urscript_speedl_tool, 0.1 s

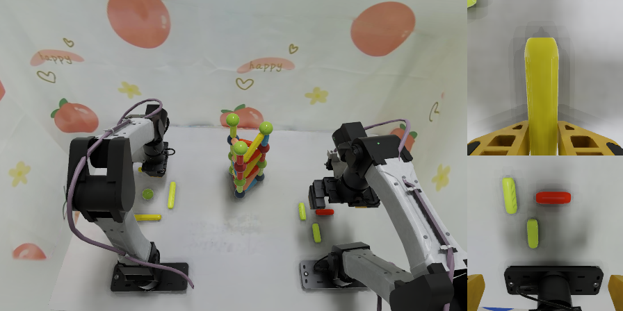R 251 677 270, 0 100 -1, 100 0 2, 93. L -254 796 440, -16 99 4, 0 -4 100, 17. Camera 829, -1 85 52, 100 1 0

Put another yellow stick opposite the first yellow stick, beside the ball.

speedl(in_tool([0.000, 0.000, 0.000, 0.00, 0.00, 0.00]), a=5) # right
rq_move(2) # right
speedl(in_tool([0.000, 0.004, -0.008, 0.00, 0.00, 0.00]), a=5) # left
rq_move(224) # left
